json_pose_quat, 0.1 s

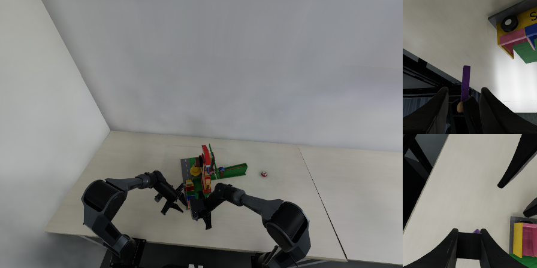R 151 16 98, -18 48 -86, 94 34 -1, 19. L 180 81 96, -30 -64 -70, 90 -43 0, 30. Camera -93 -7 906, 69 4 -72, 10 -99 3
{"right": {"position": [0.151, 0.016, 0.098], "rotation": [0.220, -0.556, -0.788, -0.148], "gripper": 0.019}, "left": {"position": [0.180, 0.081, 0.096], "rotation": [0.206, 0.781, 0.493, -0.325], "gripper": 0.030}}

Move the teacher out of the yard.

{"right": {"position": [0.154, 0.020, 0.089], "rotation": [0.214, -0.555, -0.789, -0.154], "gripper": 0.000}, "left": {"position": [0.179, 0.081, 0.095], "gripper": 0.029}}
